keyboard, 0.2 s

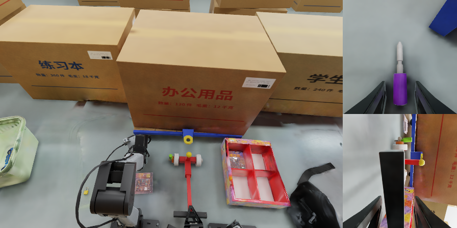R 82 775 114, -5 23 97, 2 -97 23, 45. L -183 849 395, -31 82 48, 84 0 55, 40. Camera 863, 1 79 62, 100 -1 0

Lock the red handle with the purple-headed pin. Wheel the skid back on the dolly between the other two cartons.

R> x45 L> x40
